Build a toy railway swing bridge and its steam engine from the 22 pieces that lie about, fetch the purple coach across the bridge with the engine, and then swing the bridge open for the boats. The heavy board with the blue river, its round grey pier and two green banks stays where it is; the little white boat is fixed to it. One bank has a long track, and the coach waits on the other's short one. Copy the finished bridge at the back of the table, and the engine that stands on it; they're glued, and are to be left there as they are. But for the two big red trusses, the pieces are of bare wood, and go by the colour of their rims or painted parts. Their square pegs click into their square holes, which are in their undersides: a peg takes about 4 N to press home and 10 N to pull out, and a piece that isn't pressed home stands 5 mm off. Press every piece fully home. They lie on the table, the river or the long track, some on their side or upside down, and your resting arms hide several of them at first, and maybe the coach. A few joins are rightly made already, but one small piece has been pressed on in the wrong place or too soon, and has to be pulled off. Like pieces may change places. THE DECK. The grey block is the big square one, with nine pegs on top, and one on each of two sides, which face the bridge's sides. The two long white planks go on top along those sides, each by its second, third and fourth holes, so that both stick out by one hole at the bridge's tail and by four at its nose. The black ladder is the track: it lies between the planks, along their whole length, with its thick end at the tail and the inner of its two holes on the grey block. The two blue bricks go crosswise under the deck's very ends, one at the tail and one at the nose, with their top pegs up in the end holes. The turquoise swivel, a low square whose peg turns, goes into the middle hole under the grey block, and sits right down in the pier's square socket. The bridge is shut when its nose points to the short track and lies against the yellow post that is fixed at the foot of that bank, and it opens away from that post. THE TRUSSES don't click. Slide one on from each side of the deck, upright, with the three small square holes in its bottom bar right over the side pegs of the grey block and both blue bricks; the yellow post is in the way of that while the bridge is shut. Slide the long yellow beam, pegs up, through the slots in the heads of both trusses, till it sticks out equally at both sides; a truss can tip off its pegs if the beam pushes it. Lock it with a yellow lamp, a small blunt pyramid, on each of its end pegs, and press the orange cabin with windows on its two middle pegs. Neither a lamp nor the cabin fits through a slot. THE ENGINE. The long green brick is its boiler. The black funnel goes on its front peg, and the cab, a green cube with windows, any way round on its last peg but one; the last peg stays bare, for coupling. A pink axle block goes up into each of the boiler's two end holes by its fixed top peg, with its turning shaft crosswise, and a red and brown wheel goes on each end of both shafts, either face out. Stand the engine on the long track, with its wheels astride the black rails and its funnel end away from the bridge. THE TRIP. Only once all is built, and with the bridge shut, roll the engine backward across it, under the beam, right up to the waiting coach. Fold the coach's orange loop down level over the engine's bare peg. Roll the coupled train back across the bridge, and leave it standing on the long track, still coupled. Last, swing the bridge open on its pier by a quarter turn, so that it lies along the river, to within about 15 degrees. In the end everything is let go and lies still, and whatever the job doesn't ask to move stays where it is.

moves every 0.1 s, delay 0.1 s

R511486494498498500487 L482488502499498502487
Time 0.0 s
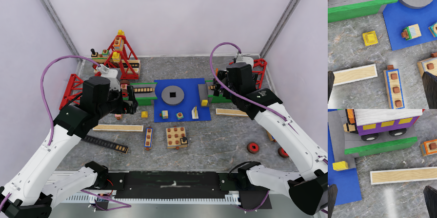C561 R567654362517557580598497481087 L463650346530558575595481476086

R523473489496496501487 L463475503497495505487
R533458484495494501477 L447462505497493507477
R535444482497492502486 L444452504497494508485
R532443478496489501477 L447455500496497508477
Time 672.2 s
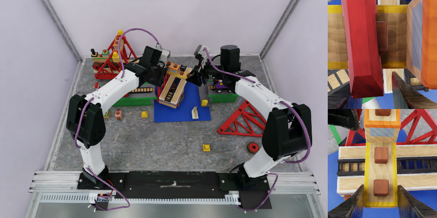C561 R525659382415534541544501590031 L495674390533572561589498454026

R502501499
R502501498
R502501498
R502501497
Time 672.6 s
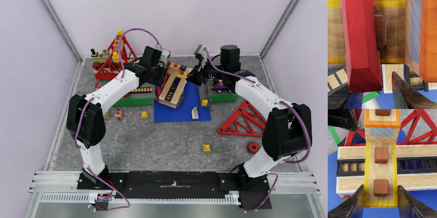C561 R525658383416534542545502589031 L496674390533572560589498454026

R502501497
R502501498
R502501498
R502501499
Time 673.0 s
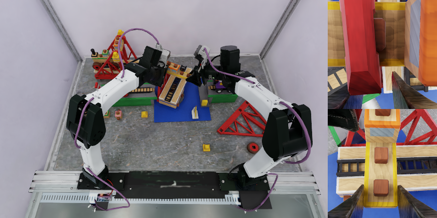C561 R525659382416533542545501589031 L495674390533572561589498454026

R502501499
R502501499
R502501499
R502501499
hold
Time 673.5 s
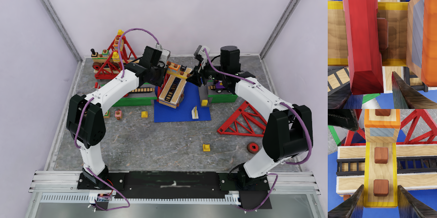C561 R525659382416534543546501589031 L495674390533572561589498454026

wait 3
R501501500500498500490
R502501501500497500490
R503501502500495500490
R503501502500494499490
R503501503500494500490
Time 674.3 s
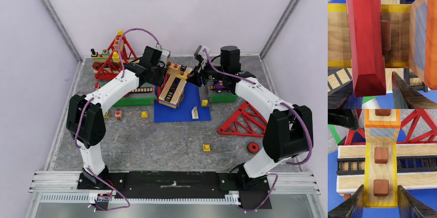C561 R525658382416534542545500589031 L495674390533572561589498454026

R501501504500495500490
R500502504500496500490
R499502505500496500490
R499502505500497501490
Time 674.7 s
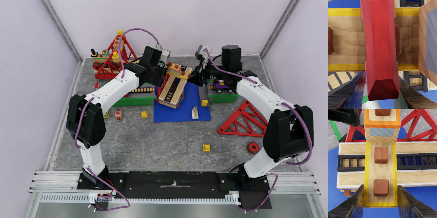C561 R526658381416535541544500590031 L495674390533572561589498454026

R499502505
R500502503
R500501502
hold
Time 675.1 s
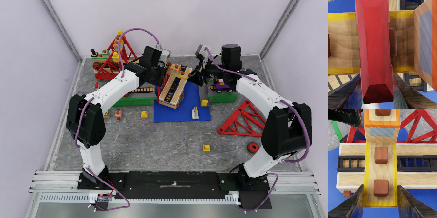C561 R526659382414535538541501591031 L495674390533572561589498454026

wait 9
L497487494
L495475489
L491463481
L487453474
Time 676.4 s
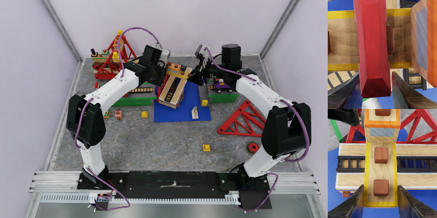C561 R526659382414534538541501591031 L495672389533573560589498454026

L487460466499495500500
L488473462497490502500
L494496462495483504500
L497516463492477506500
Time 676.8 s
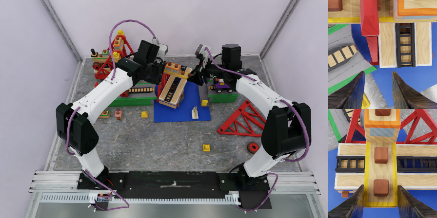C561 R526659383414534539541500591031 L494660381531572562590499457026

L498527467493472507490
L495532470494469508490
L494536474497468509488
L494541477500467510495
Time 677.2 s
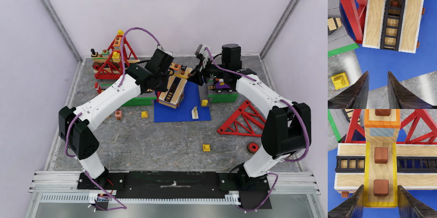C561 R526659383414534539541500591031 L498661371517574565597500475016

L496544481503468511492
L498545483506468512494
L499541487511470511489
L501537491515471510495
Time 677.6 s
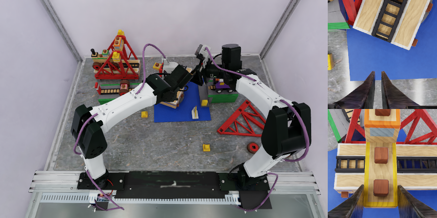C561 R526659383414534539541500591031 L503670365496572569600507499003

L504527496520474508500
L507521500524476507500
L511516503527480505500
L512515504529482505500
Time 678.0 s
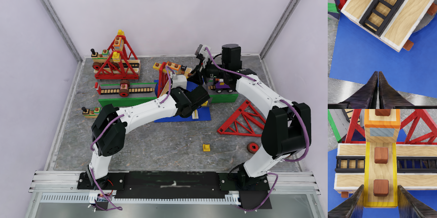C561 R526659383414534539541500591031 L510680361478560577597510520000

L512513506528486504500
L510510508526489504500
L506507509523492504500
L499501508518494504500
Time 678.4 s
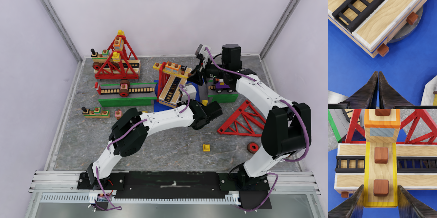C561 R526659383414534539541500591031 L518686361470542586595504532000

L494500511513495504500
L491500512510496504500
L491503514508497505500
L490507513507498506500
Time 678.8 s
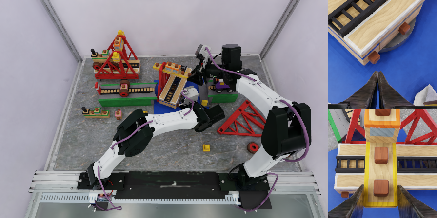C561 R526659383414534539541500591031 L520685363468534589594498535000

L488510513505498507500
L484513513504497509500
L482513513503497509500
L482513511503497510500
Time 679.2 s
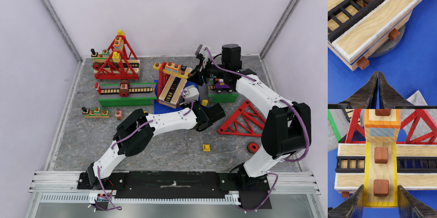C561 R526659383414534539541500591031 L522685366469531590594494534000

L481514508502497510500
L482512505501497510500
L482512504501497510500
L481512503501497510500
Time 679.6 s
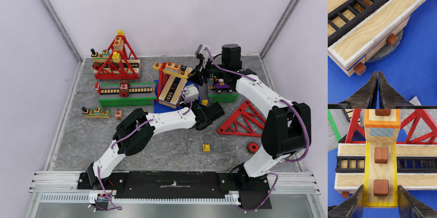C561 R526659383414534539541500591031 L522685367469530590594493534000

L481512503501497510500
L483511503500497509500
L489508502500498507500
L494503500500499504500
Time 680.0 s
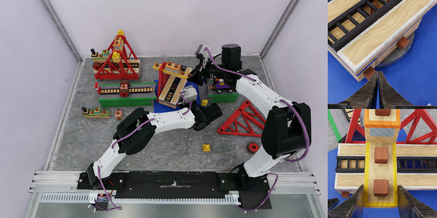C561 R526659383414534539541500591031 L518688368466527590593498536000

L497499498
L499498498
L500498498
L501498498
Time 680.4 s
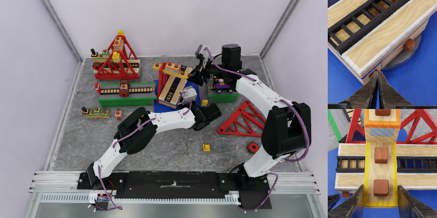C561 R526659383414534538541501591031 L517689369464526590593501537000

L501498499
L502498499
L502498499
L502498499
L502498499
L502498499
L501498500
L501498500
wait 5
L502507499
L504514498
L504518497
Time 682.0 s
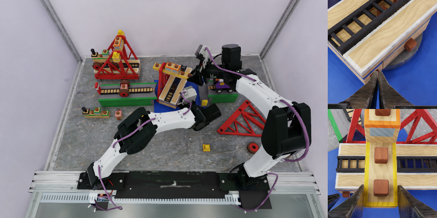C561 R526659382414534538541501591031 L517689368464526590593501537000

L504523497
L504526497
L504529497
L503529497
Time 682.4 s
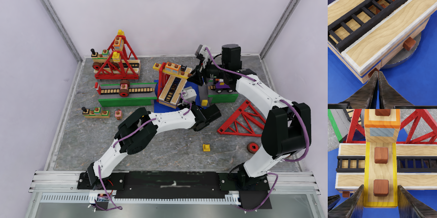C561 R526659382414534538541501591031 L517690368464526590593500537000

L501525499
L498521501
L497518502
L496515504
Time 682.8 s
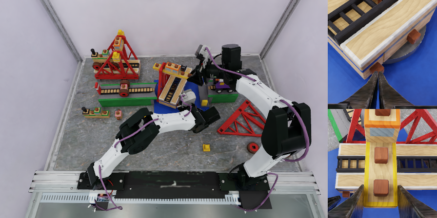C561 R526659382414534538541501591031 L517694368464526590593501537000

L499509503
L500505504
L501502504
L501501504
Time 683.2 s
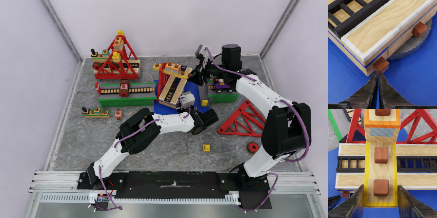C561 R526659382414534538541501591031 L516697367464526590593502537000

L500501503
L500501503
L500501503
L499501503
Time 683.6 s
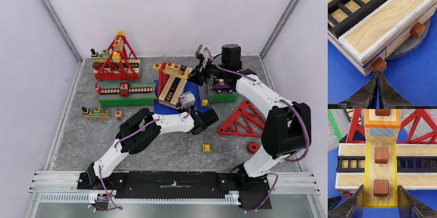C561 R526659382414534538541501591031 L516697368465526590593501536000

L499501502
hold
hold
hold
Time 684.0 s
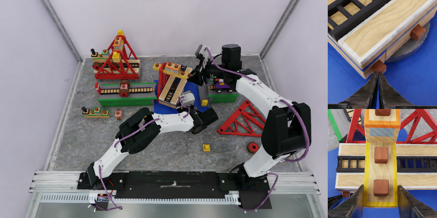C561 R526659382414534538541501591031 L516697368464526590593501537000

L499501500
L498500500500502500500
R499499500 L497500500
R499499500500501500490 L496499500500503500500
R498499499500502500490 L498497502500504500500
R498499498 L498497502499504500500
